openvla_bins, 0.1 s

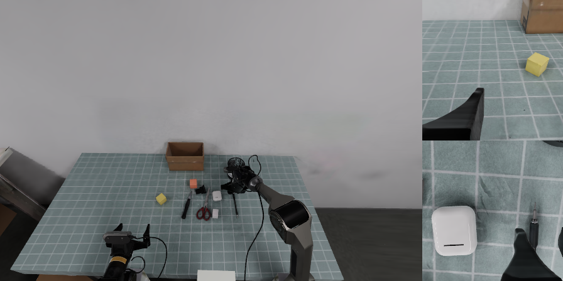R 112 249 973, -6 53 85, 100 -3 9, 32. L -300 341 777, 0 -42 91, 100 4 2, 100. Camera 917, 2 -69 -72

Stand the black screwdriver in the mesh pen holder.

128 129 129 127 128 128 83 128 128 128 128 128 128 255
